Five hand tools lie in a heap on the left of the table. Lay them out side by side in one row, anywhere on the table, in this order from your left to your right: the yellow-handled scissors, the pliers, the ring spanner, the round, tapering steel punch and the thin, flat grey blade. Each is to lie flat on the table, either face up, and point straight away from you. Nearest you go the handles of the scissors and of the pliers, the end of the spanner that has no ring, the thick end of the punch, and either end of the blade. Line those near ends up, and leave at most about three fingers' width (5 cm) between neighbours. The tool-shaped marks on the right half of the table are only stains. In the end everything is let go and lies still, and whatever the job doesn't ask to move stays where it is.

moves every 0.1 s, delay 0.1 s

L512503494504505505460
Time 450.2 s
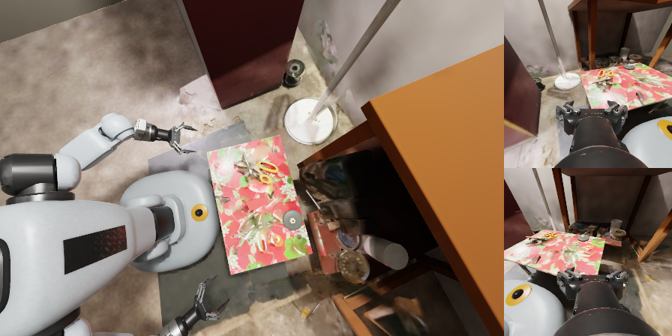C581 R467694157571558539549499413102e324654127 L430694313583556500498502400102e296662268

L525505488507510510460
L534502483508514511460e500452632
L533502483508514511460e511401670
L526515479510517516467e543392661
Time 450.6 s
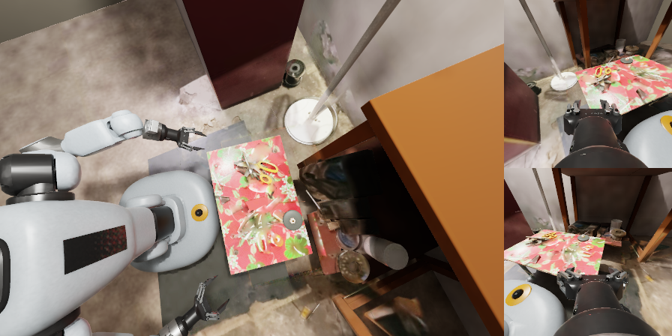C581 R467694157571558539549499413102e324654127 L442693310575566495485511402049e303651300

L526518479510518516480e576407629
L528515483510517514493e588427591
L528512487510515512500
L530508489509515510500
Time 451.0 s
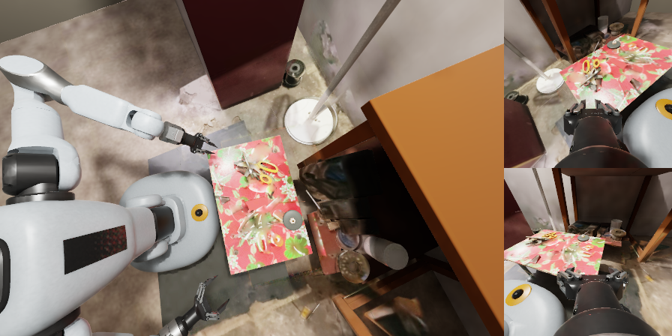C581 R467694157571558539549499413102e324654127 L454699302558580488459517410029e331615343

L531507490509516509500
L530507493510515509500
L529508493509515510500
L530507491508515510500e585449477
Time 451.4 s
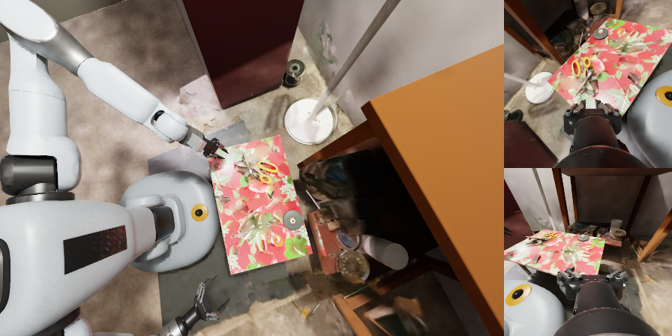C581 R467694157571558539549499413102e324654127 L465701296543589486437518424029e370587348

L532506492509514510500e581454467
L529506494510513510500
L529505493509513510500
L528504492508512511500e563474450
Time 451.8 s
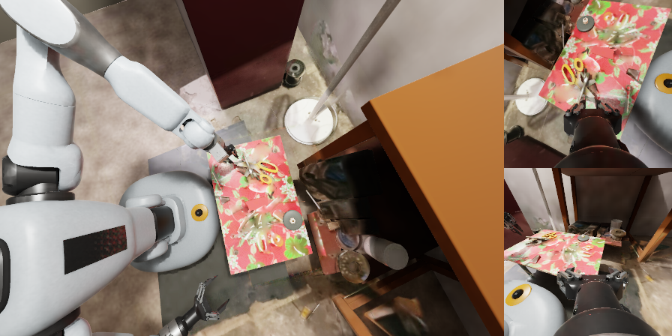C581 R467694157571558539549499413102e324654127 L475703292528595489422516439029e397573337

L529504493509512511500e561476442
L527504498510512511500
L524504498508509510500
L519503499505506507500e530497461
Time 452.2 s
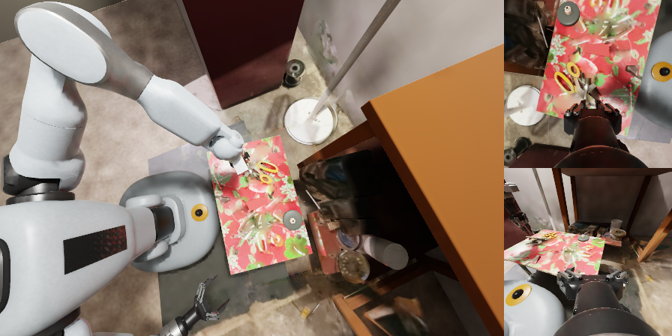C581 R467694157571558539549499413102e324654127 L484705288509600497411507456029e420566317

L514505498503504504500e522498469
L509508501503502502500
L506509500502502502500
L504508499501502503500
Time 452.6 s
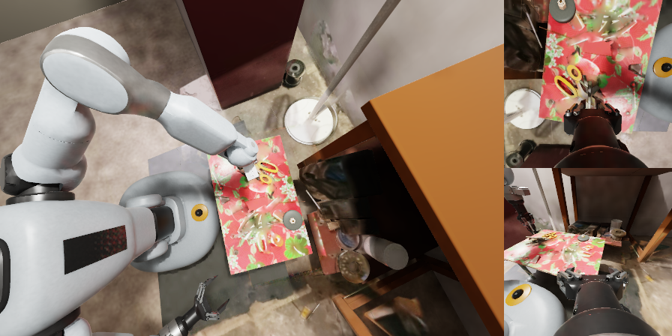C581 R467694157571558539549499413102e324654127 L489707287502600501408503462029e429567306

L505506499
L505506499501501501500
L504505499501502502500
L504505498
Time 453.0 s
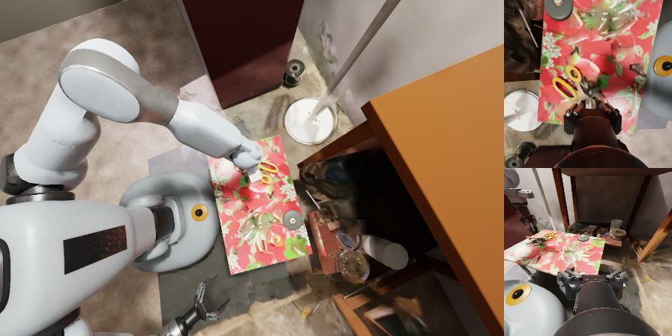C581 R467694157571558539549499413102e324654127 L491709286500600502407501464029e432569303

L504505500501501501500
L501503500
hold
hold
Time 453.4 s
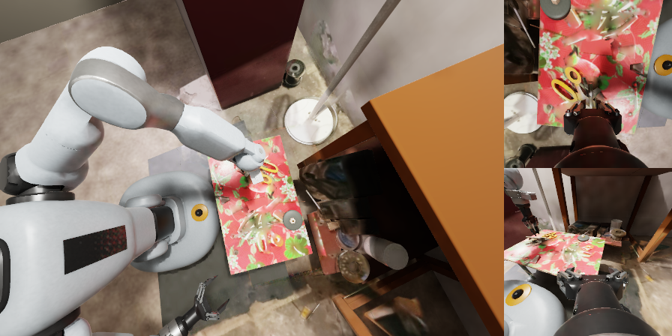C581 R467694157571558539549499413102e324654127 L492711285499600502406499465029e434571301

hold
L498509503501498500500
L496518504502496500500
L494520502502497501500
L497517500
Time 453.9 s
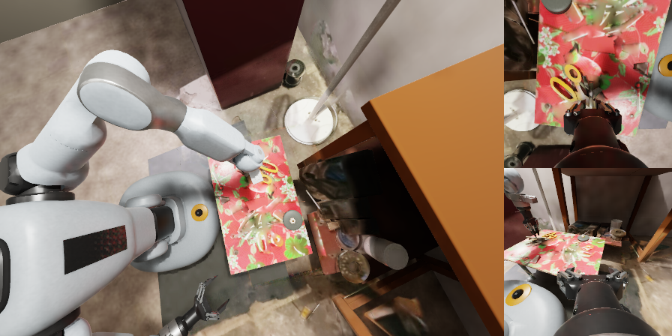C581 R467694157571558539549499413102e324654127 L491715286499600504407500462029e435573302

L500508500
L500503501
L501500500500500500472
L501500500500500500472
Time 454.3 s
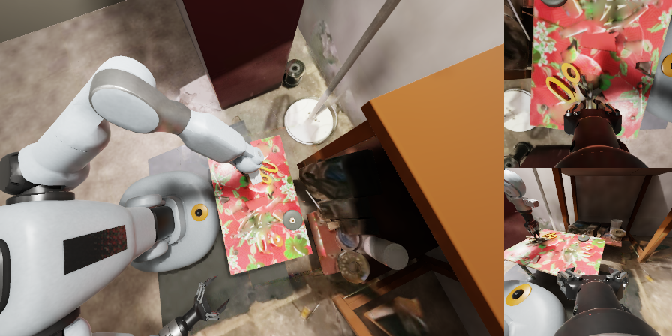C581 R467694157571558539549499413102e324654127 L490718286498600505408500462023e436575301

L500500500500500500482
L500500500500500500486
L500500500500500500486
L500500500500500500486
L500494500
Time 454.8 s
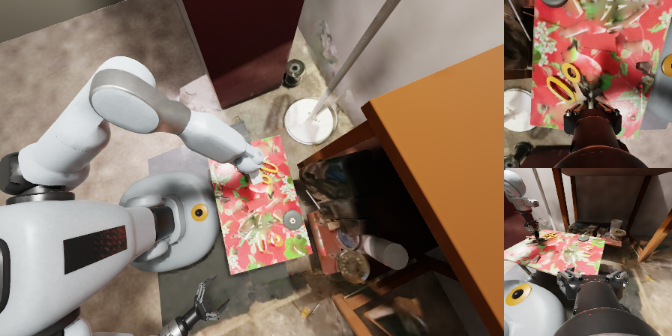C581 R467694157571558539549499413102e324654127 L490718286498600505408500462015e436575301

L500487500
L500473500
L500464500
L501476501
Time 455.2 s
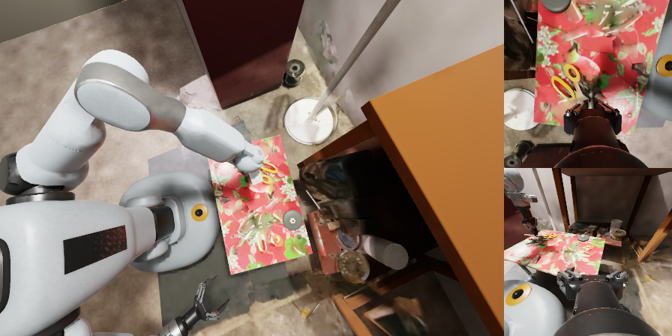C581 R467694157571558539549499413102e324654127 L490709286498600504408500462015e434571301

L501492501
L498501500
hold
hold
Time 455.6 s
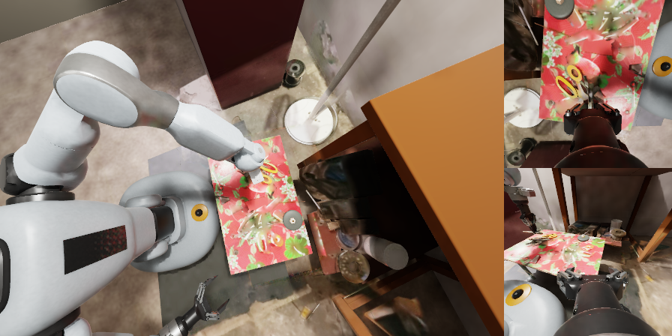C581 R467694157571558539549499413102e324654127 L491707286498600505408500462015e432567301

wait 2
L499501488498508500490
L500502475497516500490
L499502467497519500490
L500502465497519500490
L499503466497519500490e503509504
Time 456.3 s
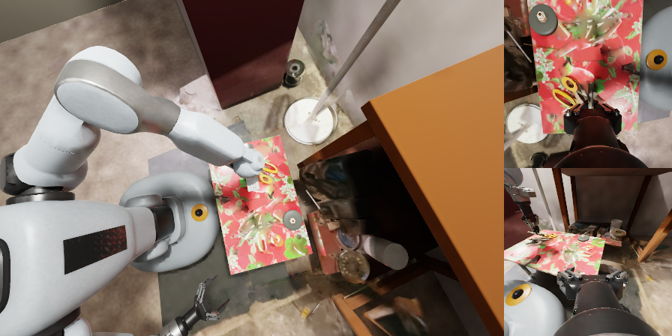C581 R467694157571558539549499413102e324654127 L491708276499600501401499486015e434568298

L500503467496519499490e503513509
L498503464495518500490
L499502465496519500490
L500502465497519499490e505512502
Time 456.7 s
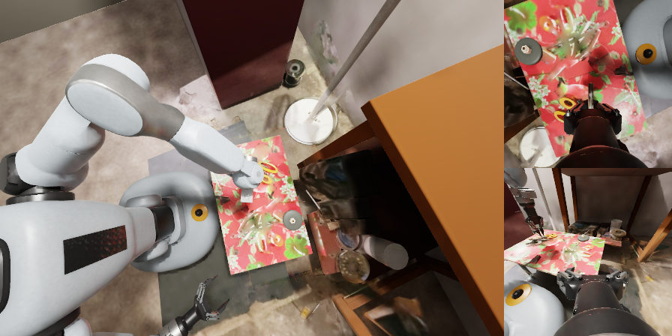C581 R467694157571558539549499413102e324654127 L491709263500600497401500515015e436571298

L500502467497519498490e504515507
L500502464495518498490
L499502465496519499490
L499503466497519498490
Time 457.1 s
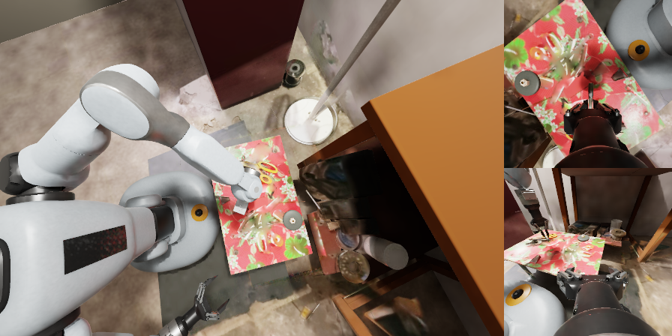C581 R467694157571558539549499413102e324654127 L492710253501600493408503538015e437575298

L500502467497519498490e506517502
L500502467497519498490e506521506
L501502463496518498490
L501501465497518497490
